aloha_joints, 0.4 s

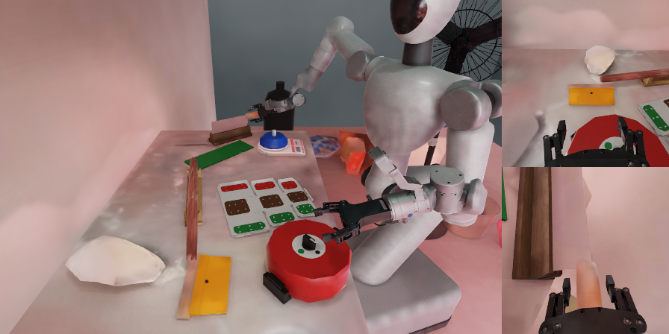R joints 19 106 -86 -100 44 -12 -44, 318 -662 99, 83 -44 -35, 10 -50 86, 49. L joints 4 11 -30 -124 -1 50 -48, 464 320 212, 92 -26 -30, -26 -96 4, 70. Camera 762 745 646, -25 -82 -51, -95 30 -1
[0.069, 0.194, -0.522, -2.165, -0.012, 0.868, -0.831, 1.00, 0.329, 1.854, -1.500, -1.737, 0.763, -0.216, -0.775, 0.70]

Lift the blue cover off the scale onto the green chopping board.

[0.069, 0.194, -0.522, -2.165, -0.012, 0.868, -0.831, 1.00, 0.319, 1.887, -1.520, -1.784, 0.757, -0.226, -0.800, 0.71]
